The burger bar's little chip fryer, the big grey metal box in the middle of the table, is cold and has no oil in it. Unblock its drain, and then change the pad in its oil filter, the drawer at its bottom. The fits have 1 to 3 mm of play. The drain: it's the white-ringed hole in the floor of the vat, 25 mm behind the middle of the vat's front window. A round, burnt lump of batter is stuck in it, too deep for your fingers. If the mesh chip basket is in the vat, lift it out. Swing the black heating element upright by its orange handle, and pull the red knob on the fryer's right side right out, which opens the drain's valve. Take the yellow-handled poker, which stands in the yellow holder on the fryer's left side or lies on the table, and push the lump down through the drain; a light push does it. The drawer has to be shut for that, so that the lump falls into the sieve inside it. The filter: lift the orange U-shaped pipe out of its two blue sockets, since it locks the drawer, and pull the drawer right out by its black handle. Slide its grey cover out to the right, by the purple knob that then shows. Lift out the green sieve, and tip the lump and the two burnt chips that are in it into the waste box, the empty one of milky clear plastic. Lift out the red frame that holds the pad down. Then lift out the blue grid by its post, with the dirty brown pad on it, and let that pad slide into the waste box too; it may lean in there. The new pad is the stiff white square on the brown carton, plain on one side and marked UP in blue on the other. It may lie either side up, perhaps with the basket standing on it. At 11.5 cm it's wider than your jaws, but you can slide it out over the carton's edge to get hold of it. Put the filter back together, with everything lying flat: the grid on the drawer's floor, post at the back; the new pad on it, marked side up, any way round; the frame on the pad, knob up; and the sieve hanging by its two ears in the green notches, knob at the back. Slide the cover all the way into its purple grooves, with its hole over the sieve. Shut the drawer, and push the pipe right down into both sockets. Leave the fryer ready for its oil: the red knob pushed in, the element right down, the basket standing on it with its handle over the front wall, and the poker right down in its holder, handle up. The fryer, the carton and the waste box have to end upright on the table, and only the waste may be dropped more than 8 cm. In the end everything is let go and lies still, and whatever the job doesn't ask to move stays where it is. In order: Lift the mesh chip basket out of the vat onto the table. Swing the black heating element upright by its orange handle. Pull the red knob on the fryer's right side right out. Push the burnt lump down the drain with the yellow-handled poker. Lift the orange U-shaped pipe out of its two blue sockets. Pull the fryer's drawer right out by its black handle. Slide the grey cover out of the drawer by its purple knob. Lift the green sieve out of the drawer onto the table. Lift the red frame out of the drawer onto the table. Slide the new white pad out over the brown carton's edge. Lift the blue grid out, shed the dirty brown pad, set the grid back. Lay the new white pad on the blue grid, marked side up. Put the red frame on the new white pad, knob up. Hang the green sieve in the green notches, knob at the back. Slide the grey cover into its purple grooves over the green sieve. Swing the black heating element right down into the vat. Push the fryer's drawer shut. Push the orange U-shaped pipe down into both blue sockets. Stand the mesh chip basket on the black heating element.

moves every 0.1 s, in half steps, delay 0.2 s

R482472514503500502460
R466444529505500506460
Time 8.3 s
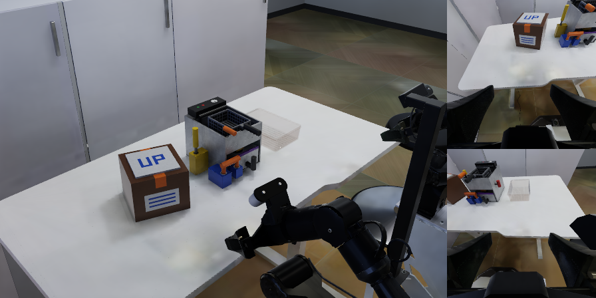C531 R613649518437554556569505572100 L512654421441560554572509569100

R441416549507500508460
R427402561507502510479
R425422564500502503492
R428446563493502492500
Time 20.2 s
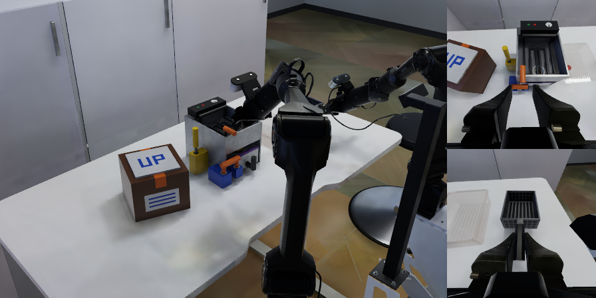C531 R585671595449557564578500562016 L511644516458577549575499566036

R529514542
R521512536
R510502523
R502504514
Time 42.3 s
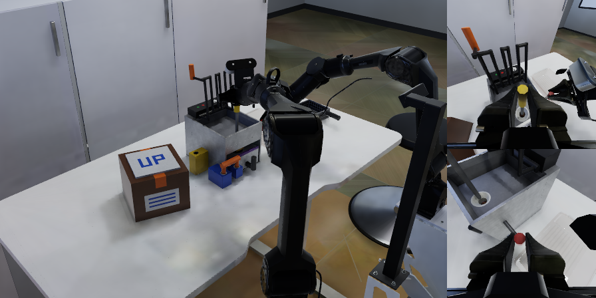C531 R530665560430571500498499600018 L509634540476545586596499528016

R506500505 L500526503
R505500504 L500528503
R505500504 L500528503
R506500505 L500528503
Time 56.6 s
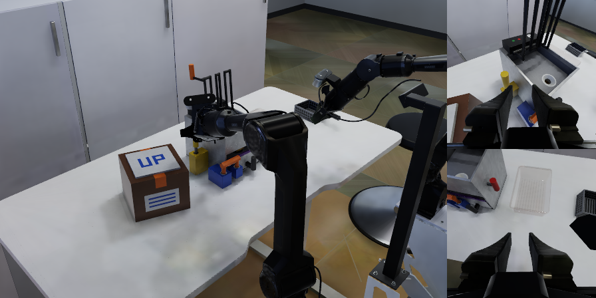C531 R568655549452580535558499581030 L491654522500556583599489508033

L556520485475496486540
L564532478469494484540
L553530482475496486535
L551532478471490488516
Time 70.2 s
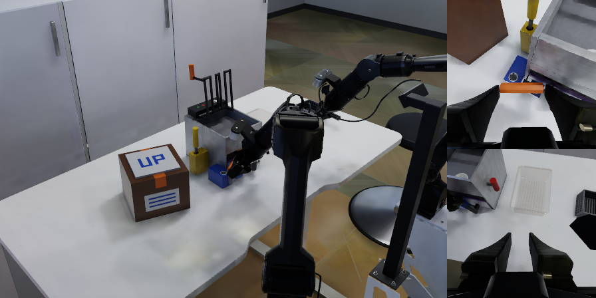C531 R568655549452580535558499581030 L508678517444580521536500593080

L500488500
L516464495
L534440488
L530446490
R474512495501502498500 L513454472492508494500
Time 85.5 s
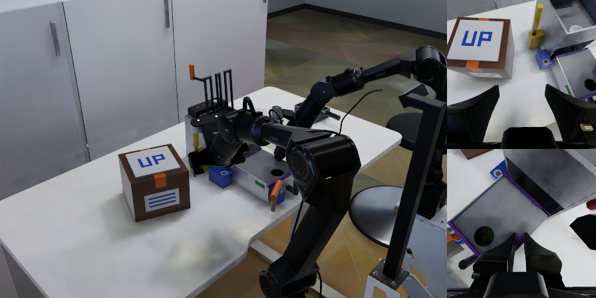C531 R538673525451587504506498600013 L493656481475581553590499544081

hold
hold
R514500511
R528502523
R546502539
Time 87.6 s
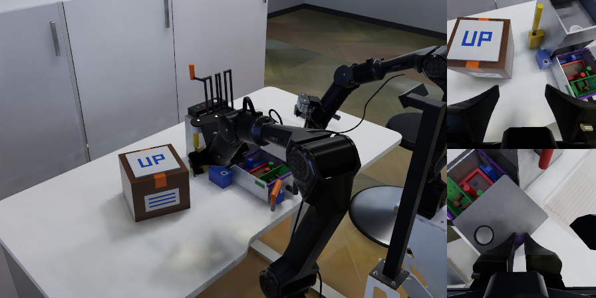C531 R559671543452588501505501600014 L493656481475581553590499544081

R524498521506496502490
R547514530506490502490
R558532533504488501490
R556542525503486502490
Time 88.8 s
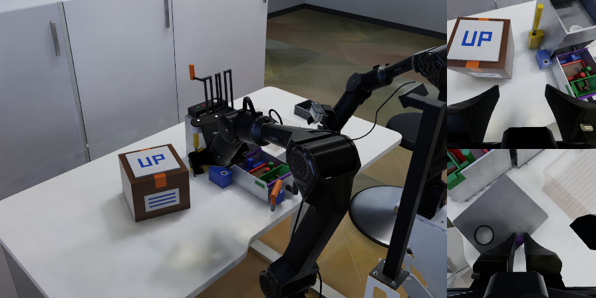C531 R570682548451587497495500600014 L493656481475581553590499544081

R505516506
R505514506
R504516505
R504518505
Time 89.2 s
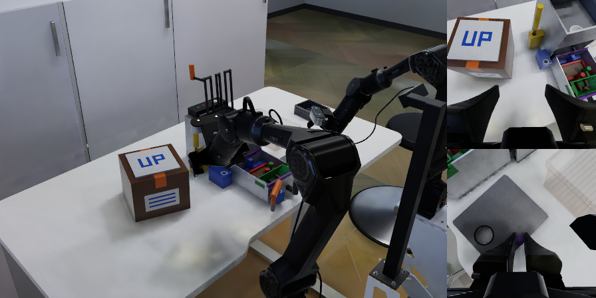C531 R570685548451587498495500600014 L493656481475581553590499544081

R504516505
R504510505
R505504504
R505504504
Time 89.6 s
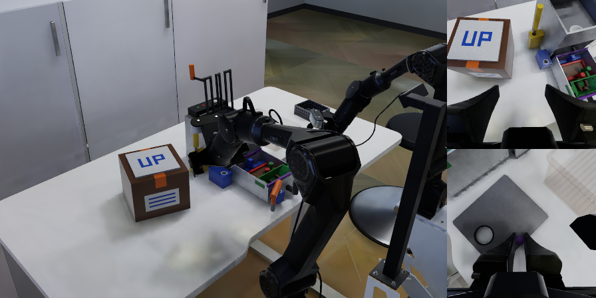C531 R570687548451587498495500600014 L493656481475581553590499544081

R505504504
R505504504
R506504502
R506504502
R504504501
R504502501
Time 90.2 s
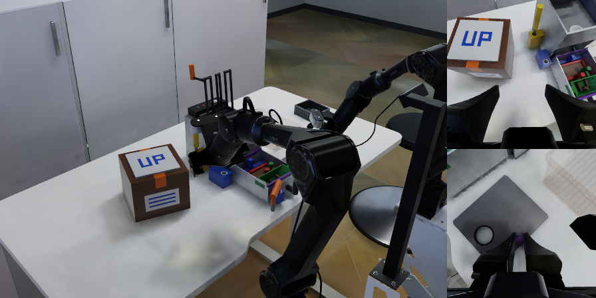C531 R570687548451587498497500600014 L493656481475581553590499544081

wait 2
R503502500501498498517
R503502500500498500517
R500500500500498500513
R496494499
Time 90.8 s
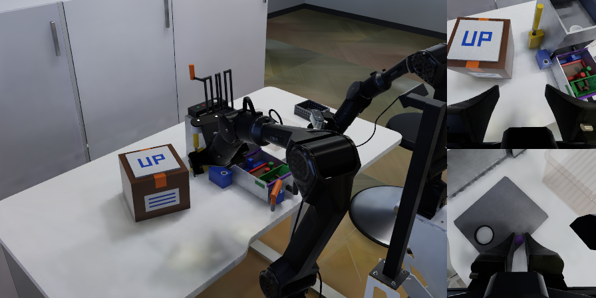C531 R571688549451587499497499600022 L493656481475581553590499544081

R491494498
R493494500
R493494500
R508470499
R524448498
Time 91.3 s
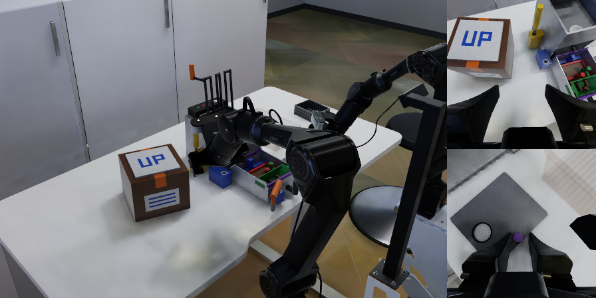C531 R571688549451587500496498600029 L493656481475581553590499544081

R502432487496500495500
R475428476496498489500
R449444465495500486500
R438460456495502486500
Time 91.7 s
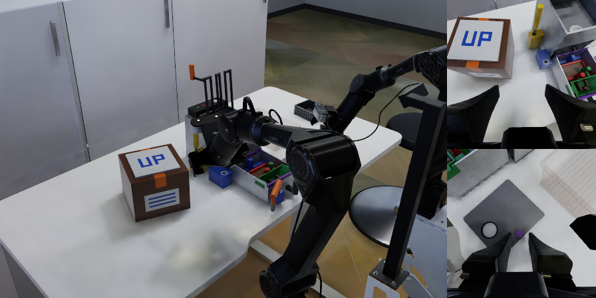C531 R572681549452588498496500600029 L493656481475581553590499544081

R434472455497504488500
R434476455498506489500
R433480453500508490500
R436480452500508490500
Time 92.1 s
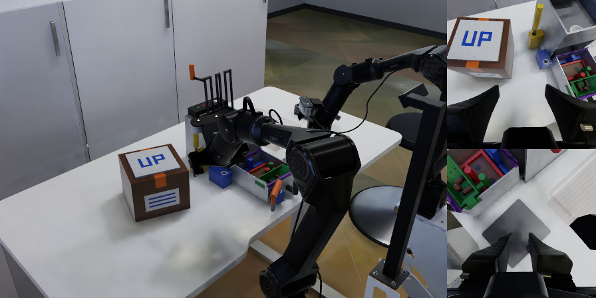C531 R561674542458591496496502600029 L493656481475581553590499544081

R438478449503508492500
R443478450504508495500
R449480455504508495500
R466488472502506497500
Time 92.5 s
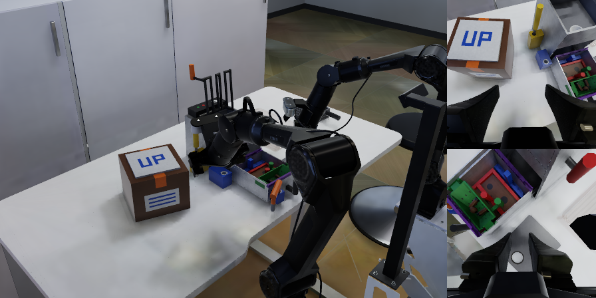C531 R550670533463593497499502600029 L493656481475581553590499544081

R474490478503506500500
R478490479
R475490476503504500500
R476490479
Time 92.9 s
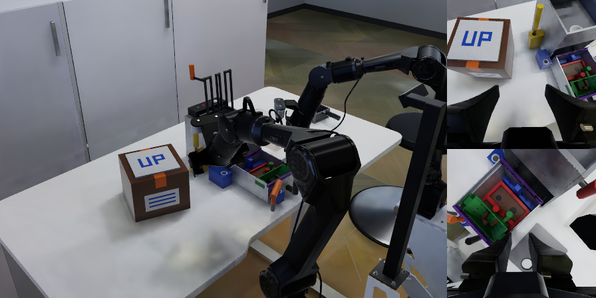C531 R544668527464593499502501600029 L493656481475581553590499544081

R481492486503504500500
R487494488
R488494489
R488492489503502502500
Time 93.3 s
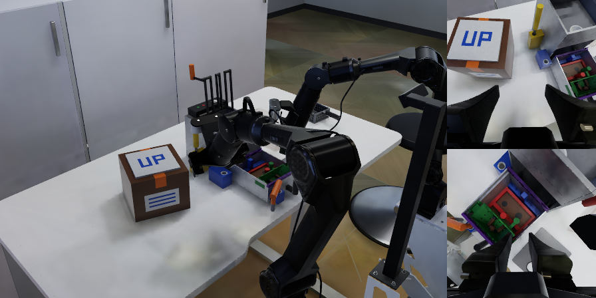C531 R541667524465593501504501600029 L493656481475581553590499544081

R487492488
R487492490
R489494494
R492496497
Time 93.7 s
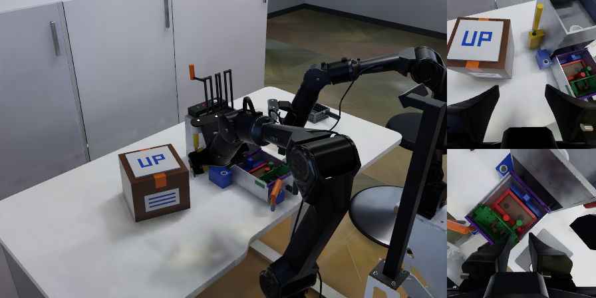C531 R540666522465593502505500600029 L493656481475581553590499544081

R496498499
R497498500
hold
hold
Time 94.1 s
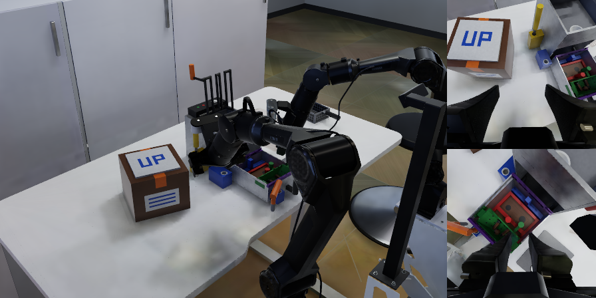C531 R539666521464593502505500600029 L493656481475581553590499544081

hold
hold
hold
hold
hold
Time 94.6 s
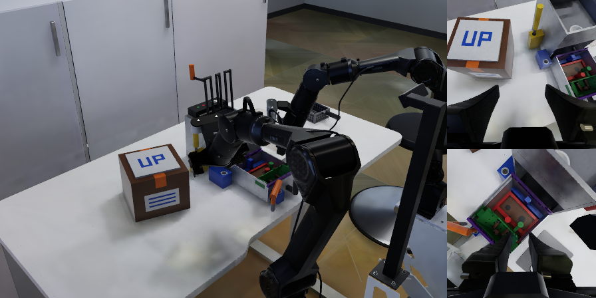C531 R539666521464593502505499600029 L493656481475581553590499544081

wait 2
R489520502
R480542503
R473560502
R476570502
R483564500
R486554499
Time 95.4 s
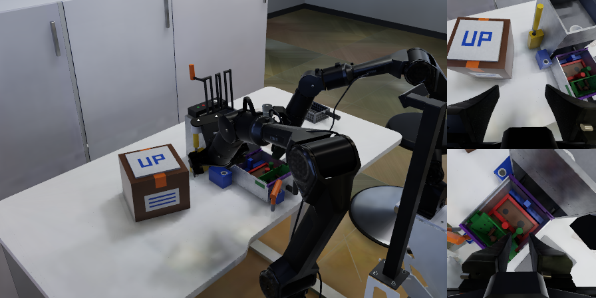C531 R535671522463593503505499600029 L493656481475581553590499544081

R494534498
R498518496
R504510495
R504508495
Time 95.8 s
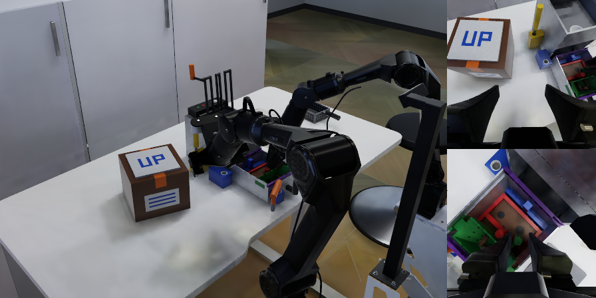C531 R533678523463593504506498600029 L493656481475581553590499544081

R504508495
R505508496
R505506496
R502504497
R501502498500500500478
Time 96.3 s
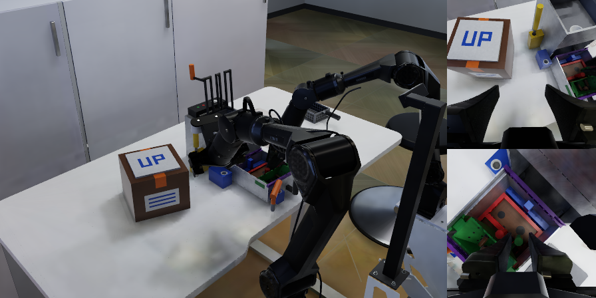C531 R533679522464593503505498600029 L493656481475581553590499544081

R501502498500500500478
R500502500500502500489
R500500500500502500495
R502500501500502500495
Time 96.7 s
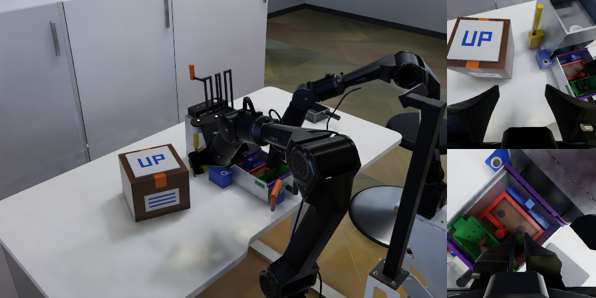C531 R533679522464593503505499600013 L493656481475581553590499544081

R502500501500500500494
hold
hold
R501474498
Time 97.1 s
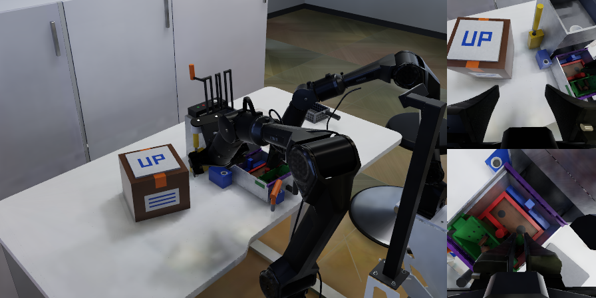C531 R533679522464593503505499600013 L493656481475581553590499544081

R501446498
R503422500 L519504524497510498460
R502404504 L537508548492518497460
R502422504 L535508546492518497462
R513444530502510504490 L545514551490522497481
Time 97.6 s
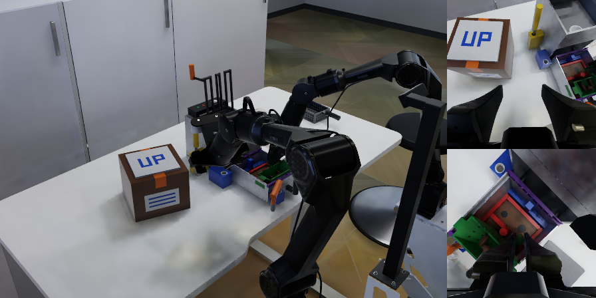C531 R533674522465594502505500600014 L494656483476581553590499543058

R525458554501520506490 L553518552488524496493
R531462573500526507490 L560520560487528498500
R539466582500530507490 L564522558487528498500
R545472581500532507490 L567522555486528499500
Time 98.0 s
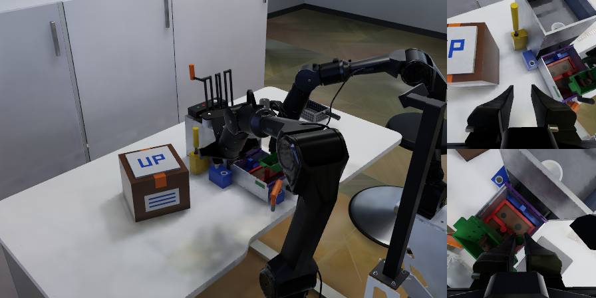C531 R534666526463593504511500599014 L501658491484584552595498532030

R545474581498532509490 L568522553486528499500
R546472579500534510490 L570524550486528499500
R546470579499534512490 L571526545486526499500
R547470575499534512490 L568526539484524501500
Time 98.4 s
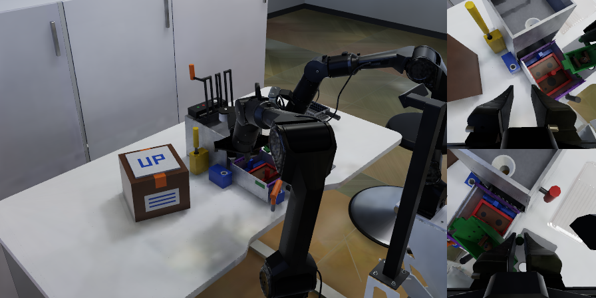C531 R542664538463592510527501596014 L512661500493587549598498517030

R539470579499534512490 L563524532486522502500
R532470584500536513490 L558524529489520502500
R523472572502532511490 L548520523492516501500
R505468576502534511490 L538516519492514501500
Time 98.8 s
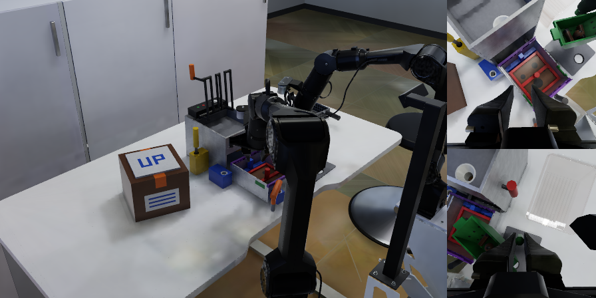C531 R549662551462591516545503589014 L523664506500590544600498504030

R488466583502534511490 L534514515492512501500
R482470584502532511490 L529514512493510502500
R475480584501532508490 L518510506494508501500
R468484583500530507490 L510508503496504502500
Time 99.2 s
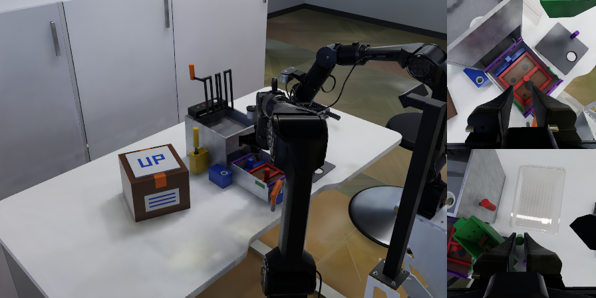C531 R550659562461589523560506580014 L529666509503591541600498498030

R463484587500532507490 L504506501
R476486562499522504490 L502504501
R478488563501524506490 L503504502
R477490568501526506490 L503504502
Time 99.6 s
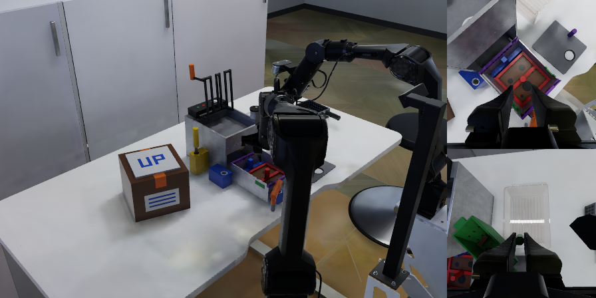C531 R543658574461588529572509569014 L530667509504591540600498496030

R474492575501528506490 L502504501
R484492558502522504490
R490492550502520504490
R492492544502518504490
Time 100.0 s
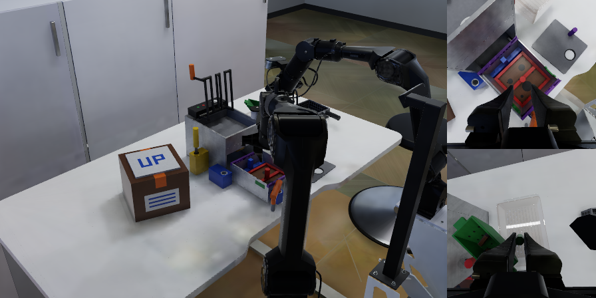C531 R538659584463587533580512559014 L531667509503592539600498495030

R492492544502516504490
R496492539500514503490
R499490534500512503490
R501488526502510501490
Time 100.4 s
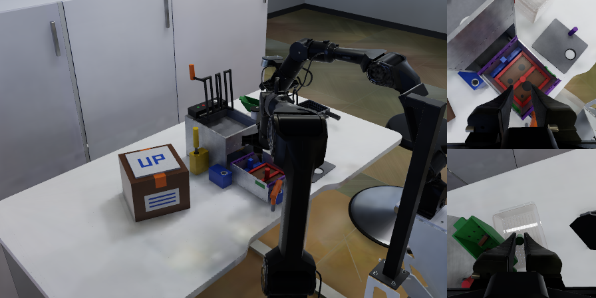C531 R536660589464586536584513552014 L531667509503592539600499495030

R502488524503508502490
R502488524503508502490
R501488526503508502490
R500488527503510502490
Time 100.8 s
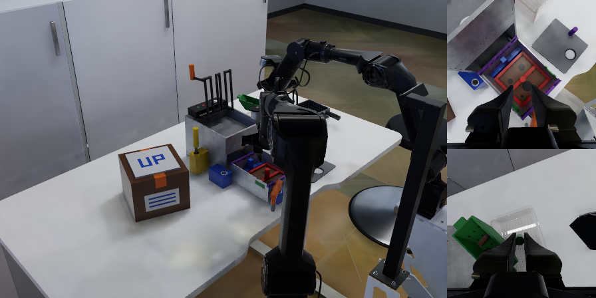C531 R535661592465586537587514548014 L531667509503592539600499495030

R502488524503508502490
R506486519502506501490
R506486515
R506484512
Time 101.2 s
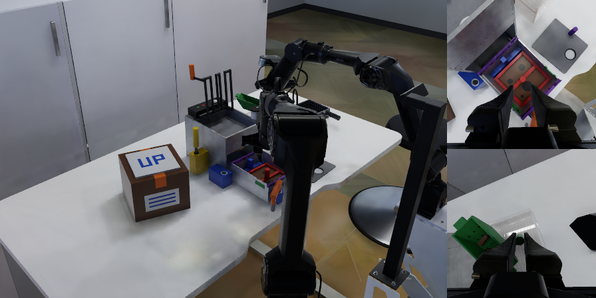C531 R534662595466586538588515545014 L531667509503592539600499495030

R507484510
R507484510
R507484510
R506488509
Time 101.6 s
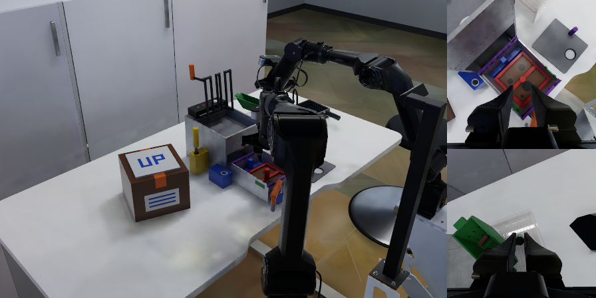C531 R534662595466586538588515544014 L531667509503592539600499495030

R504492505
R502496501
hold
hold
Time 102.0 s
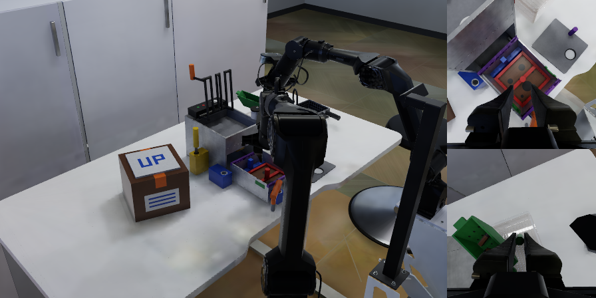C531 R534660596466585539589515544014 L531667509503592539600499495030

R499502504506506512490 L501522508
R497504508512512524490 L502544517
R501504508517516538490 L504562525
R504498508520516543490 L502570527
R506492505523516547490 L502562521
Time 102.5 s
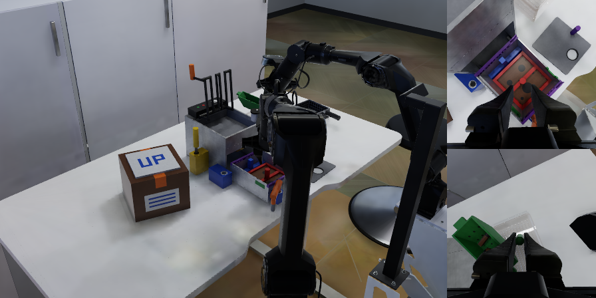C531 R535662596463583543589519541014 L531671511503592539600499495030

R506490502524516548490 L502552517
R504486501524514548490 L503530510
R504482501524510545490 L502516504
R503478500525506546490 L500506500
